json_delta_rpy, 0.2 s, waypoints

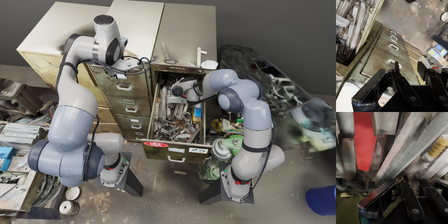R 613 33 1162, 67 3 -75, -7 100 -2, 16. L 341 329 1563, 13 8 -99, -53 85 0, 42. Camera -289 12 2278, 51 5 -86, 10 -99 0

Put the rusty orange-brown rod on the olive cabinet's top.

{"right": {"position": {"x": -4.0, "y": -0.4, "z": 48.0}, "rotation": {"roll": 1.4, "pitch": -3.4, "yaw": -2.0}, "grip": 0.00}, "left": {"position": {"x": 1.1, "y": 0.1, "z": 1.0}, "rotation": {"roll": -0.1, "pitch": 0.0, "yaw": 0.3}}}
